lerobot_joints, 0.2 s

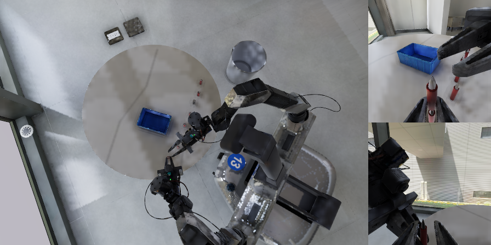R joints 53 119 -80 -40 12 -28, 380 148 567, 38 91 -19, 92 -38 0, 21. L joints -13 83 -41 -25 -25 30, 380 181 517, 51 -61 -60, -76 -65 1, 11. Camera 313 165 1508, 9 -16 -98, -86 -51 0
{"right_j1.pos": 53.0, "right_j2.pos": 119.5, "right_j3.pos": -80.2, "right_j4.pos": -40.5, "right_j5.pos": 11.7, "right_j6.pos": -28.0, "right_grip.pos": 23, "left_j1.pos": -13.4, "left_j2.pos": 83.0, "left_j3.pos": -41.5, "left_j4.pos": -24.8, "left_j5.pos": -24.8, "left_j6.pos": 29.8, "left_grip.pos": 12}

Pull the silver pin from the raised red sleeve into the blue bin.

{"right_j1.pos": 53.1, "right_j2.pos": 119.7, "right_j3.pos": -80.4, "right_j4.pos": -40.3, "right_j5.pos": 11.7, "right_j6.pos": -28.0, "right_grip.pos": 22, "left_j1.pos": -13.4, "left_j2.pos": 83.3, "left_j3.pos": -41.3, "left_j4.pos": -25.7, "left_j5.pos": -25.3, "left_j6.pos": 30.0, "left_grip.pos": 0}
